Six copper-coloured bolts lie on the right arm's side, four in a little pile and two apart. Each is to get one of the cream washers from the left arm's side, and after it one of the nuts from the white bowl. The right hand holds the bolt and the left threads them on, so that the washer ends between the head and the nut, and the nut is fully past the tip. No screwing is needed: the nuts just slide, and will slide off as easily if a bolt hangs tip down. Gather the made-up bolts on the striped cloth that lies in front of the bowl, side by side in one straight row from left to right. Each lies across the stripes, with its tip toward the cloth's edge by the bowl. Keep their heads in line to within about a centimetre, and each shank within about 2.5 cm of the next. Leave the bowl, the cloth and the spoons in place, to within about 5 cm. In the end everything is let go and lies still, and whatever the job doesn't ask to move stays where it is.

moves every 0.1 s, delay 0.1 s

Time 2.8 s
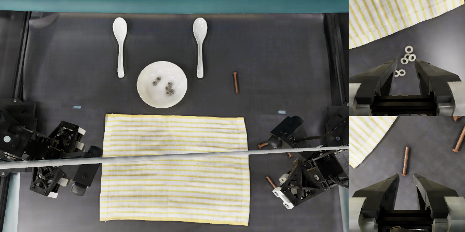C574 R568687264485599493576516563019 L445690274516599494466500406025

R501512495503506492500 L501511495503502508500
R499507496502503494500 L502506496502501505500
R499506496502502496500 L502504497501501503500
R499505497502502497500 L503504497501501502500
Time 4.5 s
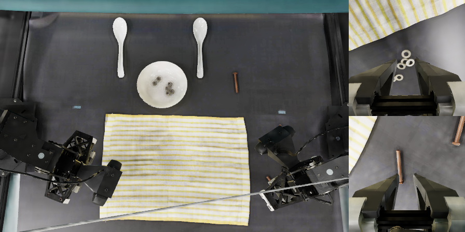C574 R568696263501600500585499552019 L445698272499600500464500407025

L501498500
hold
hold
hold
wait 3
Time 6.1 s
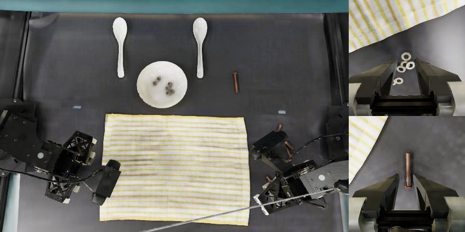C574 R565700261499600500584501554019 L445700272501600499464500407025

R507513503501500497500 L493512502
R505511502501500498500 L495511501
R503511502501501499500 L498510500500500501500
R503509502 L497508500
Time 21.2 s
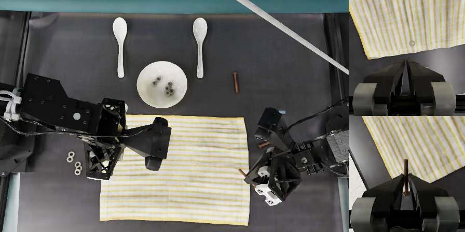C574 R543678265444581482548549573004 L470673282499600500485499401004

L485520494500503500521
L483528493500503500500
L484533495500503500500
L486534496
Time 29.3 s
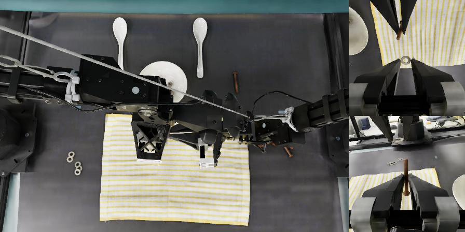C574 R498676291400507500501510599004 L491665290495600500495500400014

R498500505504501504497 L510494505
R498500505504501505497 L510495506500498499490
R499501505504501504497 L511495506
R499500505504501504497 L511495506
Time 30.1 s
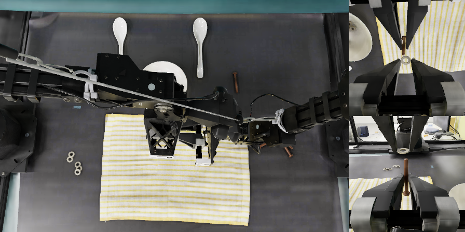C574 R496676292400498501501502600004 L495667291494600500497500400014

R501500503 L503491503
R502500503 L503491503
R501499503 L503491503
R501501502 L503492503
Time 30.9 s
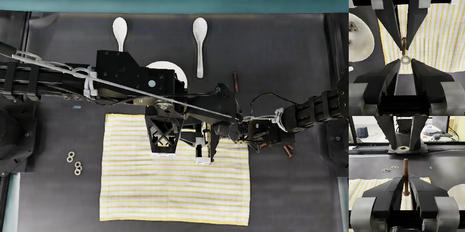C574 R496676293400498501501501600004 L496666292496600500498500400014

L500497500
L500497500
hold
hold
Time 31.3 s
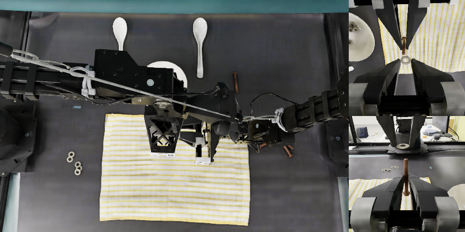C574 R496676293400498501501501600004 L496665292497600500498500400014

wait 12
L501503500
L501506502500499501490
L501509503
L500512503500499503490
L500513503500499503490
L499515502500499504490
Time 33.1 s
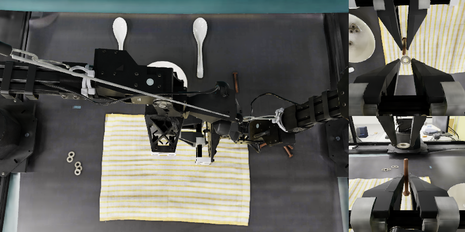C574 R496676293400498501501501600004 L497665292497600500498500400014

L499514502500499504490
L499512502500499503490
L499510502500499503490
L499510502500499503490
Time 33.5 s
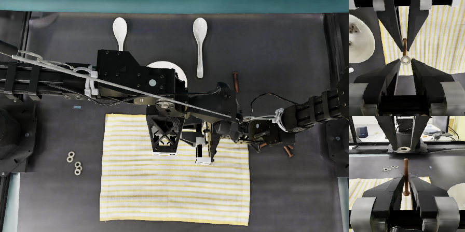C574 R496676293400498501501501600004 L497666293496600500498500400014

L499510501500499503490
L499510502500500503490
L499507501
L499505501
L499502500
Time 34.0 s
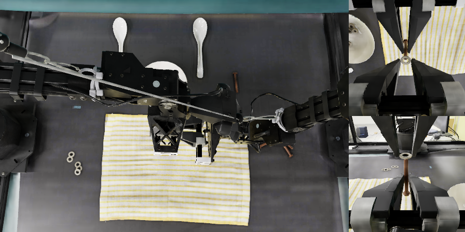C574 R496676293400498501501501600004 L497668293494600500498500400014

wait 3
L499502500
L499503500500500501490
L499506500
L500506499500500502490
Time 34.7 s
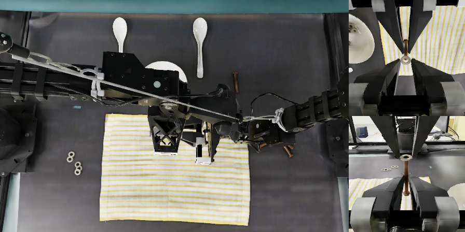C574 R496676293400498501501501600004 L496669293493600500498500400014

L500508500
L500509500500500502490
L500505500
L500503500
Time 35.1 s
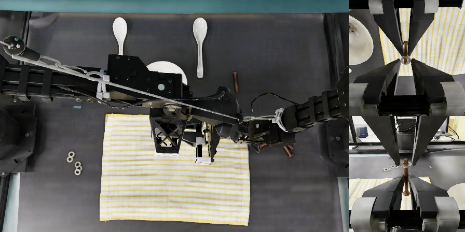C574 R496676293400498501501501600004 L496672293491600500498500400014

hold
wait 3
L500500500500500500514
L500500500500499500508
L500500500500500500505
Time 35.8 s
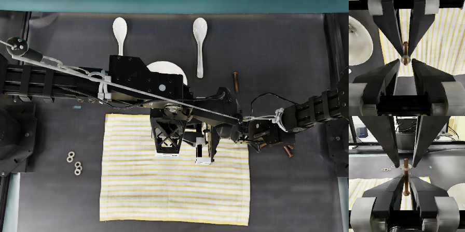C574 R496676293400498501501501600004 L496672293491600500498500400019

hold
hold
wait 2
L501486500
L502472500500500499500
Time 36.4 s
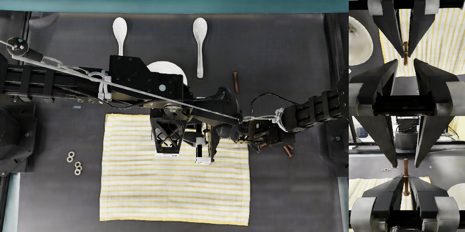C574 R496676293400498501501501600004 L496672293490600500498500400022

L504469510
L505473521499500496500
L505482534499499495500
L505488540499498495500
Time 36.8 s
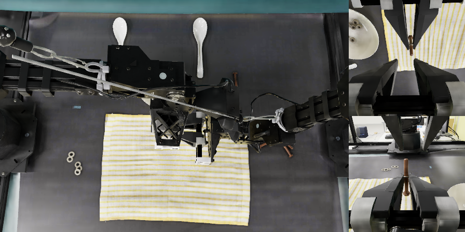C574 R496676293400498501501501600004 L496666297490599500498499400022

L505491535500498496500
L506496533500498496500
L507504535500499496500
L506507531500500496500
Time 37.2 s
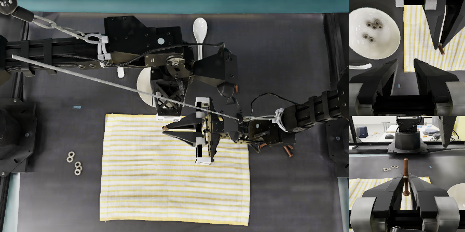C574 R496676293400498501501501600004 L497666310492600499500499400022

L505512533500499496500
L505518531
L503520526500501499500
L502524524500502498500
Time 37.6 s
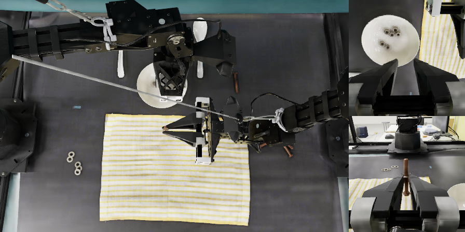C574 R496676293400498501501501600004 L499671321496600499501499400022

L502530522500503498500
L502527519500503498500
L502526514500503498500
L501524509500504498500
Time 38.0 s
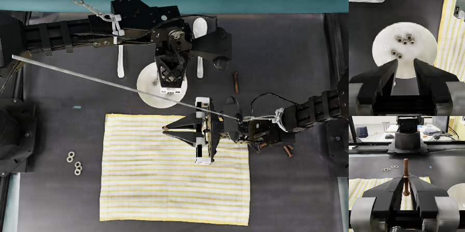C574 R496676293400498501501501600004 L499682329497600499497499400022

L502522506500504498500
L502518504500503499500
L501514504500502499500
L500512502500503499500
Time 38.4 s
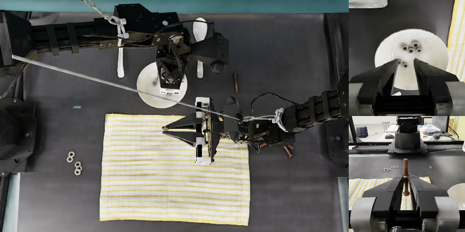C574 R496676293400498501501501600004 L500689331498600499493499400022

L500510502500503499500
L501508501
L501507501500502499500
L500507502500503499500
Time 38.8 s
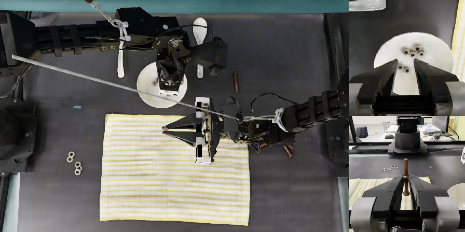C574 R496676293400498501501501600004 L500692331499600500491499400022

L500507502500503499500
L500504502
hold
hold
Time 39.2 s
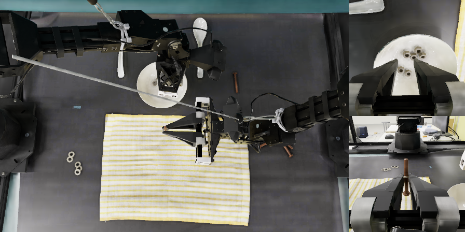C574 R496676293400498501501501600004 L500694331499600500488500401022

hold
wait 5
L498497501501492499500
L495493503501484498500
L493493503501480498500
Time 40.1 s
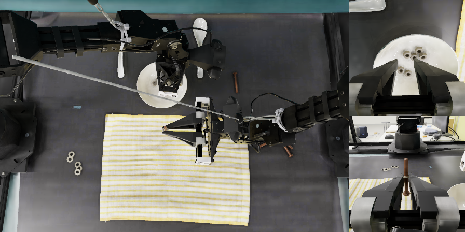C574 R496676293400498501501501600004 L499695331499600500493500400022

L493490505501479497500
L492492504501479498500
L493493504501478498500
L492494504501478498500
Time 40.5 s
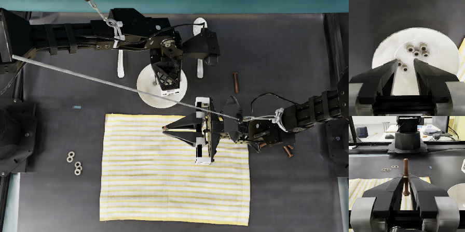C574 R496676293400498501501501600004 L496695333500600500520500402022

L492493505501478498500
L492493505501479498500
L492495505501479498500
L493497504500483498500
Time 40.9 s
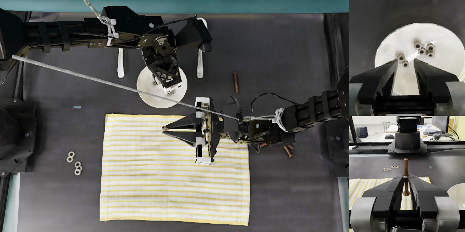C574 R496676293400498501501501600004 L493696334500600500546500411022

L494498503501486498500
L496501502501492499500
L498504501500497500500
L499505500
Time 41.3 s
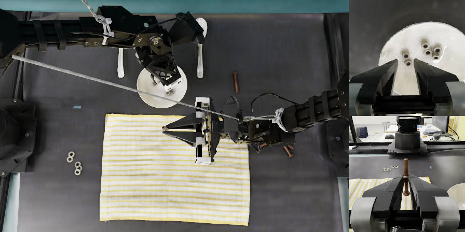C574 R496676293400498501501501600004 L491697334500600500558500419022

L500504501
L500506500
L499509500
L499508500
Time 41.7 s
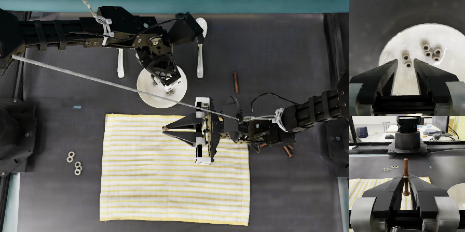C574 R496676293400498501501501600004 L491698335501600500559499419022

L498508499
L498509499
L499507500
L499504500
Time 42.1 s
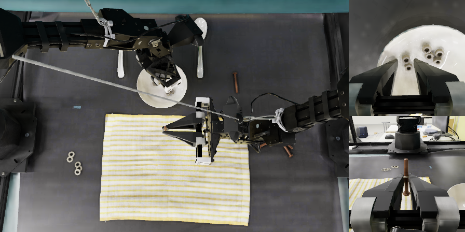C574 R496676293400498501501501600004 L491700334501600500559499419022

L498504500
L498504500
L499503500
L499503500
L498504500
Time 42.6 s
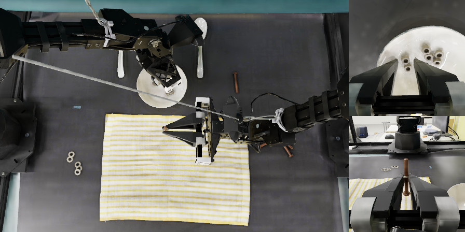C574 R496676293400498501501501600004 L491700334501600500559499419021

L499502500
L499502500
L499502500
L499502500
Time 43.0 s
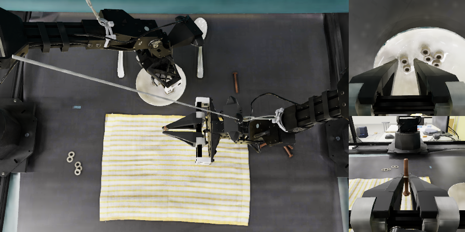C574 R496676293400498501501501600004 L491701334501600500559499419021

L499502500
hold
L500501500500500501478
L500501500500500501478
L500501498499500500488
L501501498500500500488
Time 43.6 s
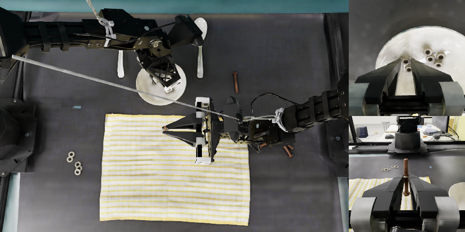C574 R496676293400498501501501600004 L491701335500600500559500419012

L501501497500500500488
L505492499500500498490
L508483501501500497490
L509474499501501497490
L510467496501502497490
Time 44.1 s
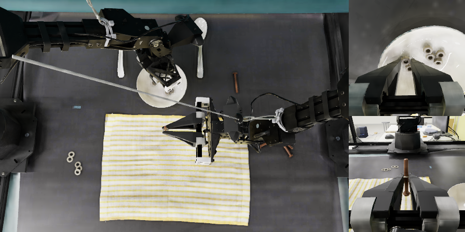C574 R496676293400498501501501600004 L490700335499600500559500420012

L510452493501504496490
L510440490501506495490
L509435484501509494490
L508435481501511495490
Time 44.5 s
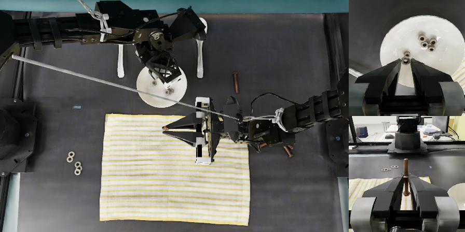C574 R496676293400498501501501600004 L491689333498600500556501417012

L508438473501514495490
L508440468501516495490
L509449462501516495490
L509457461501516496490
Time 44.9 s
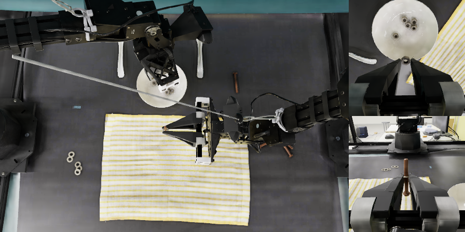C574 R496676293400498501501501600004 L491671323499600500541500409012

L508465465501514496490
L508471463500515495490
L508474461500516494490
L508477462500515495490
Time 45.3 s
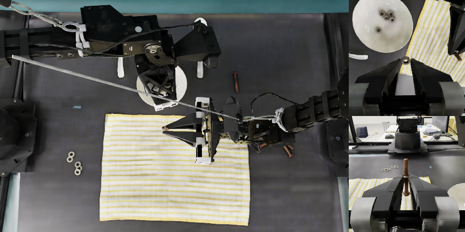C574 R496676293400498501501501600004 L493666312499600500525501403012

L508482463500514495490
L508486469500512495490
L507488473500511495490
L506489477500509495490
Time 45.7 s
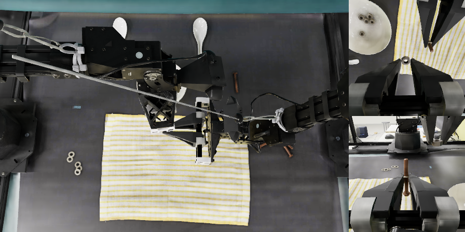C574 R496676293400498501501501600004 L494665302500600500513500401012

L505490481499507495490
L504492484499506496490
L502493487499506497490
L502494487500506497490
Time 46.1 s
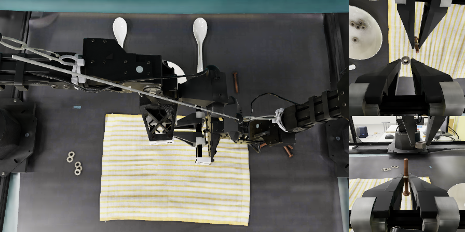C574 R496676293400498501501501600004 L495666297502600500506500400012

L502495487500505497490
L502496487500505497490
L502495489499505497490
L502494492499504497490
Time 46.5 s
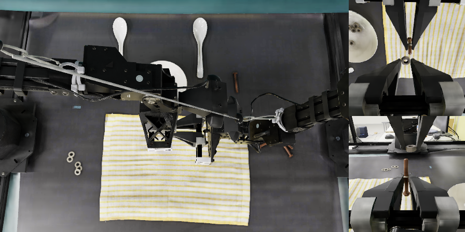C574 R496676293400498501501501600004 L495667294502600501501501400012

L501493494499503498490
L501493495499502498490
L502492495499502497490
L502492494499502497490
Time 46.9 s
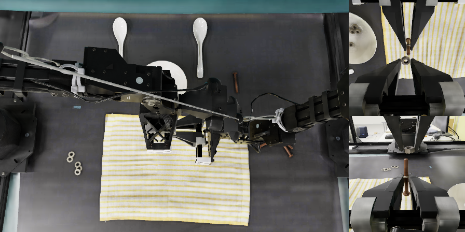C574 R496676293400498501501501600004 L495667294503600501500501400012

L501492494499502498490
L501492495
L501492497
L502493499
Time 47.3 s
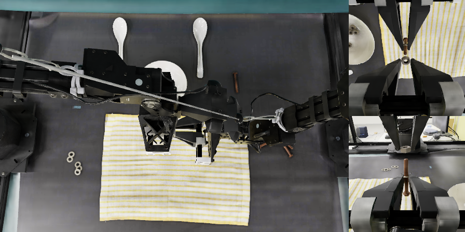C574 R496676293400498501501501600004 L495667293503600500498500400012

L502495500
L502497501
hold
hold
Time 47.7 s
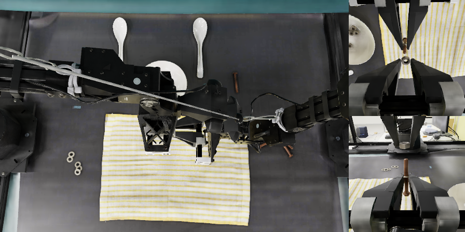C574 R496676293400498501501501600004 L495665293504600500498500400012

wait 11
R500500501502501500497 L500503500
R500500500503500500497 L501506500
R500500500504500500497 L502508500
R500500500505500500497 L501511499
